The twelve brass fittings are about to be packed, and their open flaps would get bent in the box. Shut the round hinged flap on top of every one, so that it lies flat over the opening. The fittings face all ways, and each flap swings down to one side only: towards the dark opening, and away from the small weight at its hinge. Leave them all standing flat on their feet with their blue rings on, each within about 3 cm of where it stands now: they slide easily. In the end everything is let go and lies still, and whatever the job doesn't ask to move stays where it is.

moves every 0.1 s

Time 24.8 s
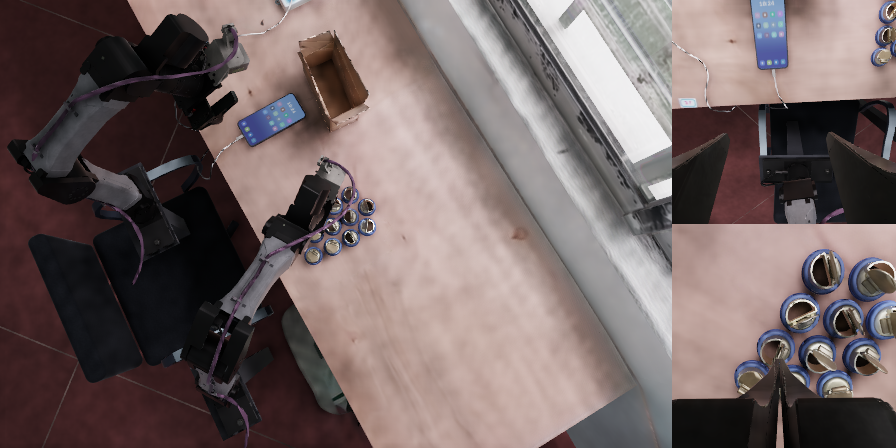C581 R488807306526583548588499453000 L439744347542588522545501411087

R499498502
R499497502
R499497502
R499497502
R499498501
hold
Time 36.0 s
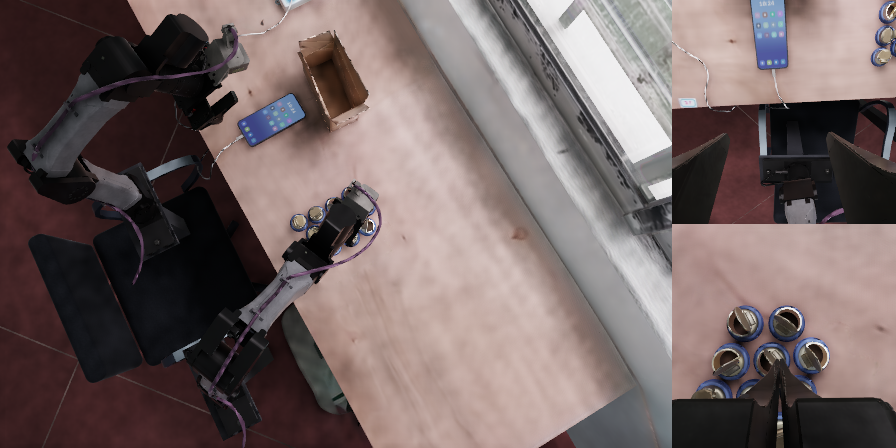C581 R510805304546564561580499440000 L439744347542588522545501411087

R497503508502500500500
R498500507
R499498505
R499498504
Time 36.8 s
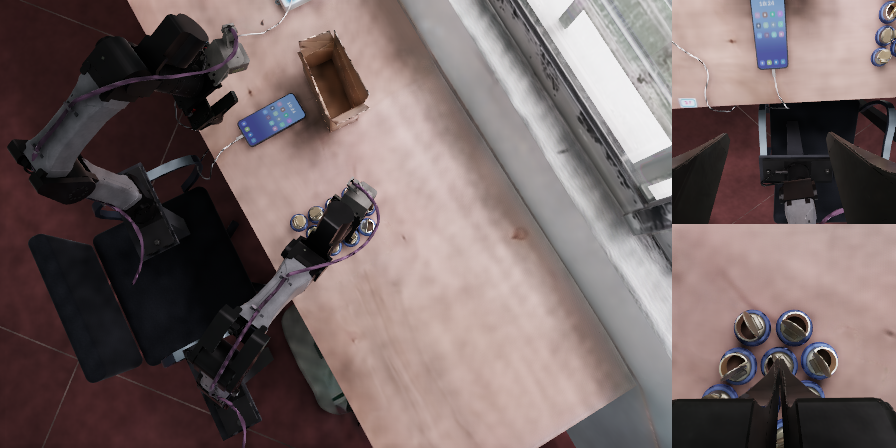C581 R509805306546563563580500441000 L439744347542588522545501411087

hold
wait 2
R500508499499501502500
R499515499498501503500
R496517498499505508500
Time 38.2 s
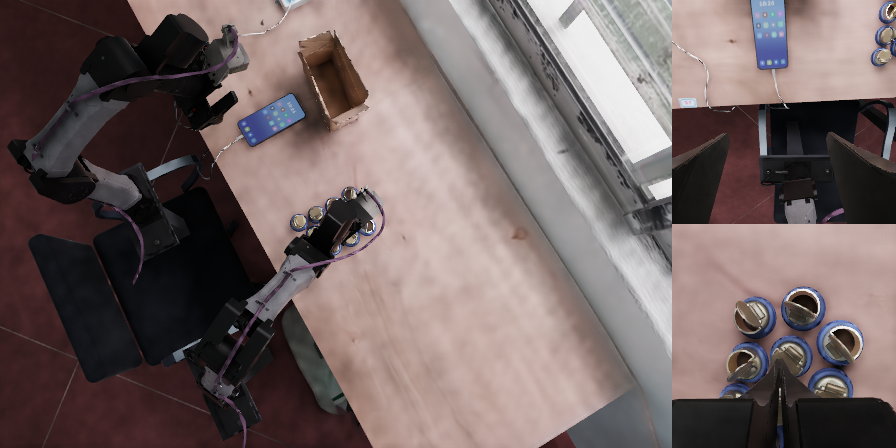C581 R505811304542571557568517429000 L439744347542588522545501411087

R513448462488499499500
R517466463485496500500
R519487467484495500500
R510499464481492503500
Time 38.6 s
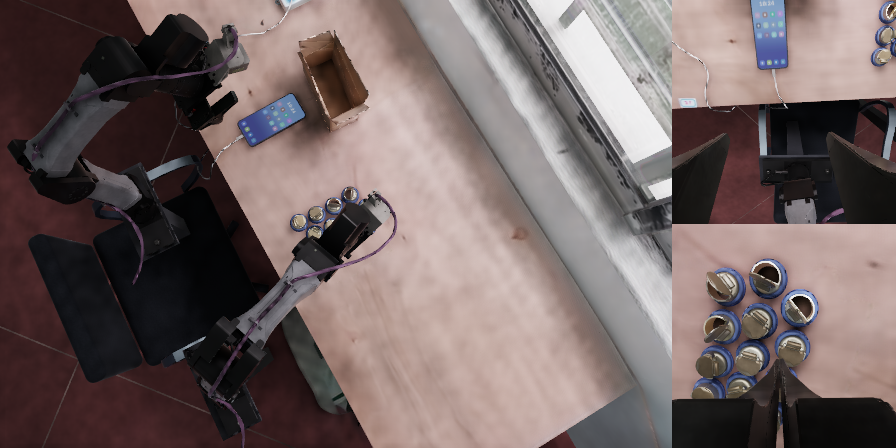C581 R507804292536583543569507428000 L439744347542588522545501411087

R507502461479490505500
R520500483487492501500
R531498507497494496500
R532498518501496495500
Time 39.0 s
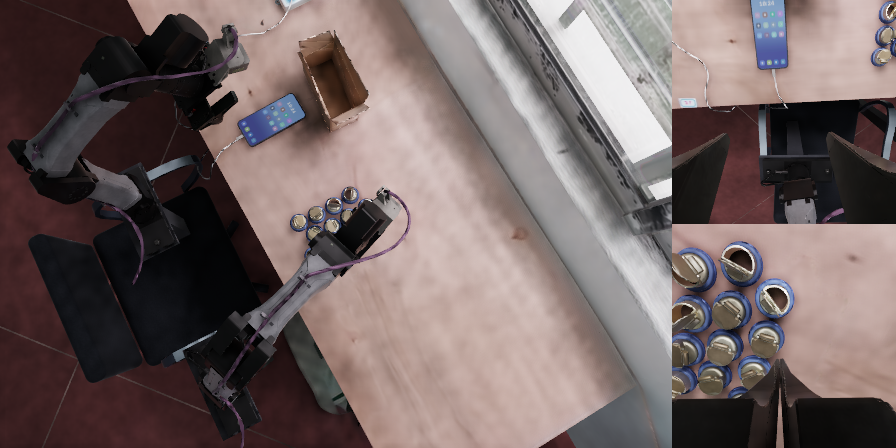C581 R512804289532588535573500432000 L439744347542588522545501411087

R526500515501498496500
R523499512501499497500
R521500509
R516500504
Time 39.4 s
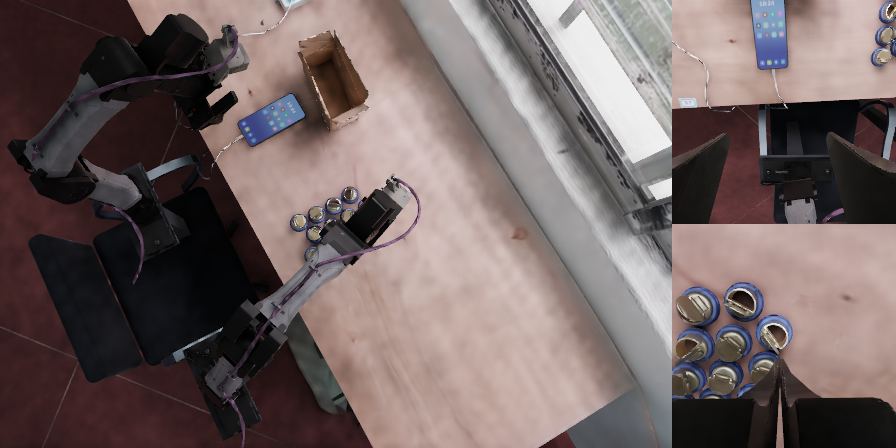C581 R518804295534586537574500433000 L439744347542588522545501411087

R509502503
R503503502
R500503503499499500500
R499503503
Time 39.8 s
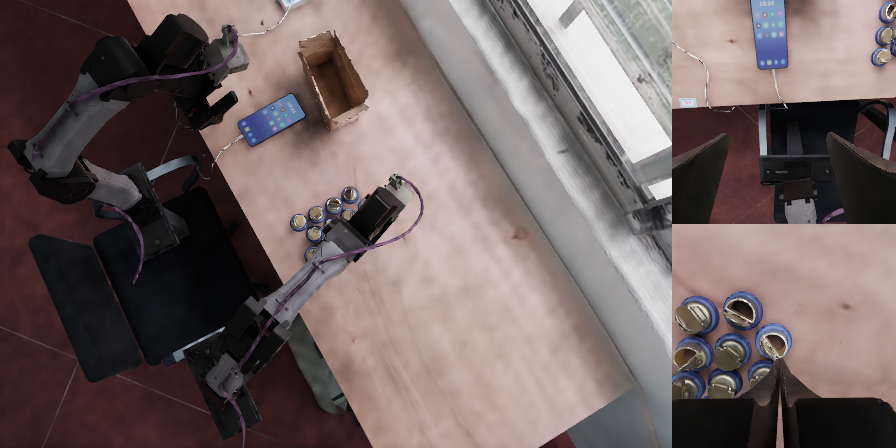C581 R519805297534586537574500433000 L439744347542588522545501411087

R498503505500499501500
R497503507
R497503507
R498501505
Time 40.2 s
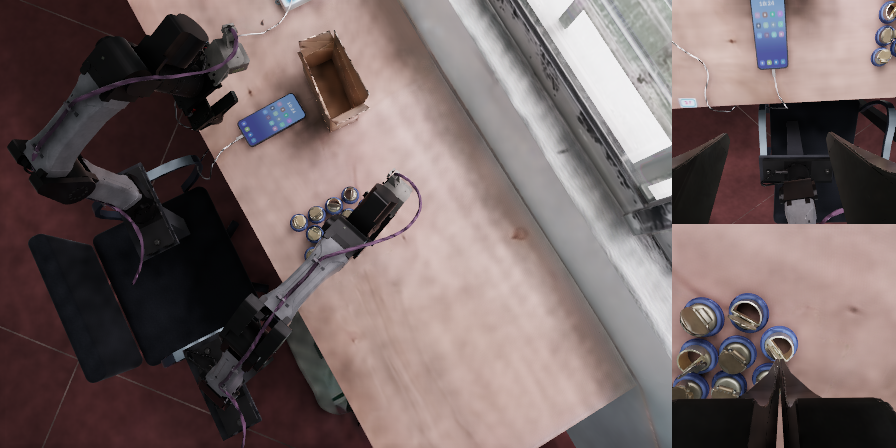C581 R518806299533587537575500434000 L439744347542588522545501411087

R499500503
hold
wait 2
R502506501499497499500
R503512500496494499500
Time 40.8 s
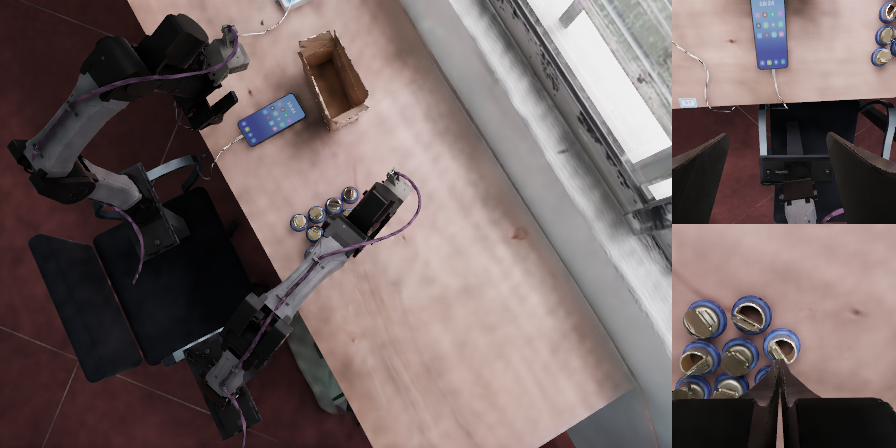C581 R518806299533586538575500434000 L439744347542588522545501411087

R505515499494489497500
R506513498492485495500
R507514498491482494500
R507517498490481494500
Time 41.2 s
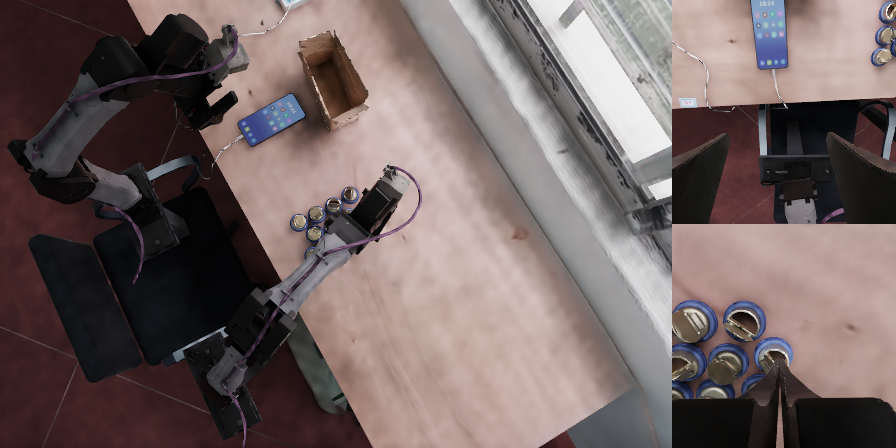C581 R521809300533587537583493444000 L439744347542588522545501411087

R505523497490484497500
R503526497491487499500
R500495496496492497500
R498462496502495495500
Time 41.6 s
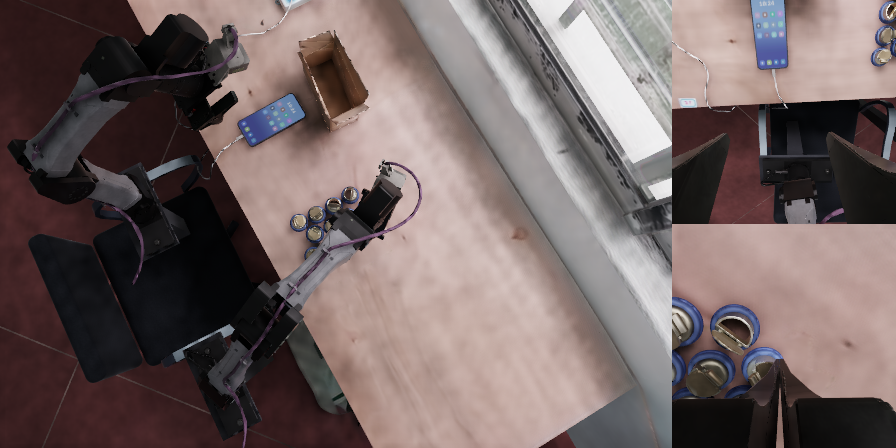C581 R523814300532588535588487454000 L439744347542588522545501411087

R484457497502498499500
R472452501502500502500
R463455507503502505500
R471464508504503504500
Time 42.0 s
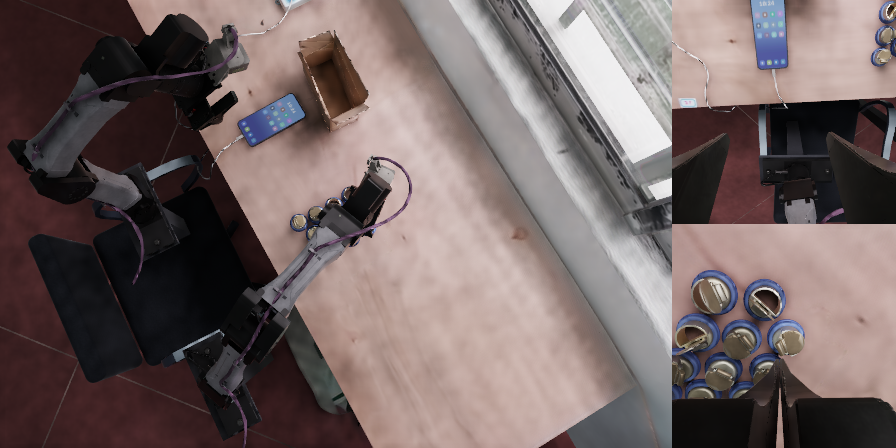C581 R513805300527590533589490455000 L439744347542588522545501411087

R472480501501504505500
R470493492498504507500
R476494492499503505500
R478493504502503503500
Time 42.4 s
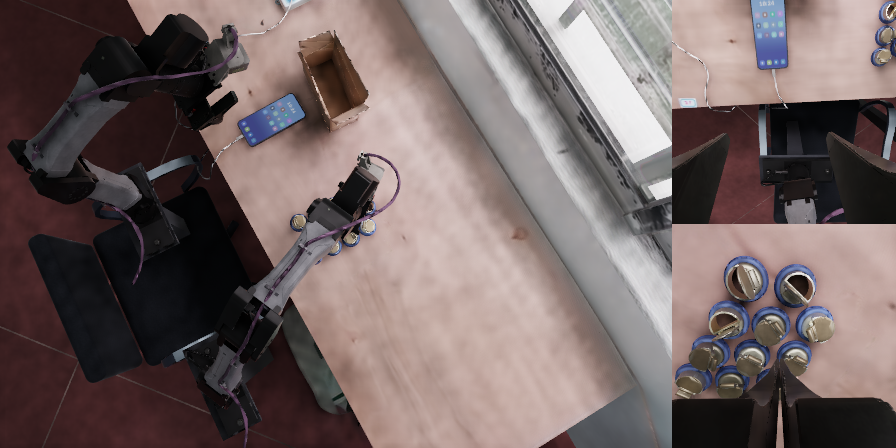C581 R506805301523592531588494452000 L439744347542588522545501411087

R480493511503503503500
R481493515504503503500
R485494516504503502500
R490494515504503502500
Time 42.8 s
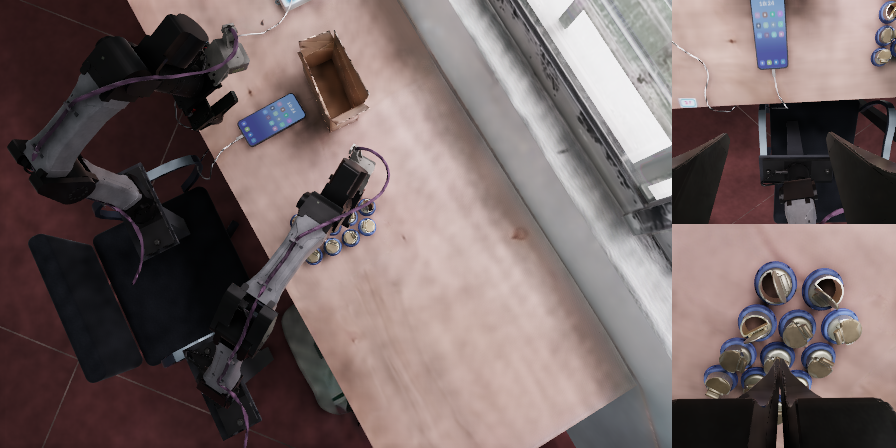C581 R501805306521592533587497450000 L439744347542588522545501411087

R493497513503502501500
R494501510502502502500
R495503507
R496505506
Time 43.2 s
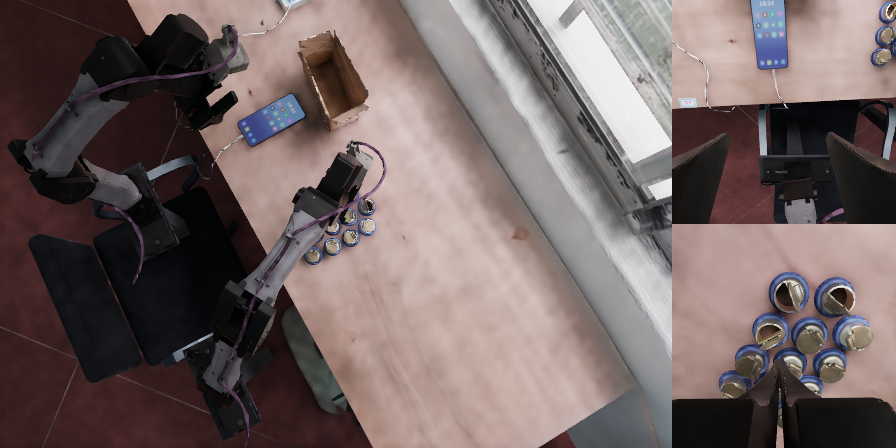C581 R499804309521591534586499449000 L439744347542588522545501411087

R497505505
R498507505
R498507505
R498505503
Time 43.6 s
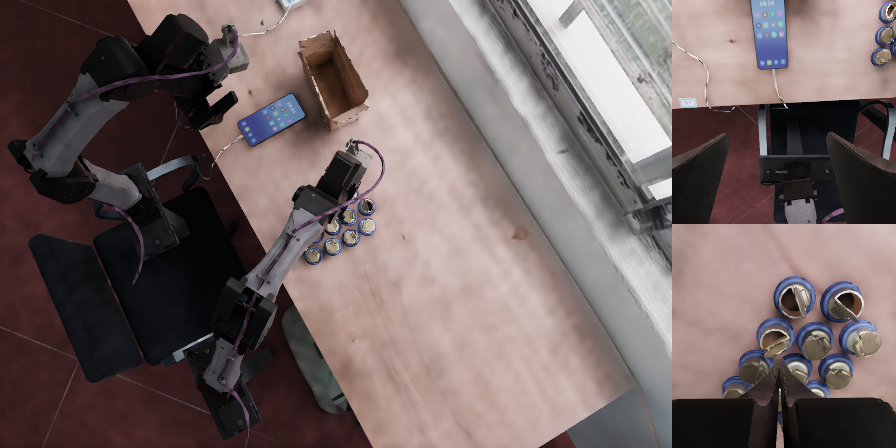C581 R498806311521592534586500449000 L439744347542588522545501411087

R499502502
hold
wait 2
R500508502500503503500
R499516503499506505500
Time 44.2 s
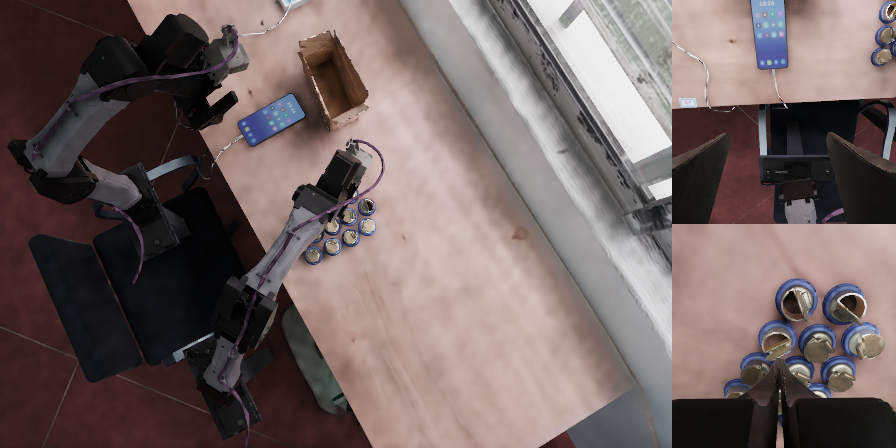C581 R498808311521592534585500447000 L439744347542588522545501411087

R499518505499509505500
R500515506500510505500
R499516506500510506500
R500517507500511506500
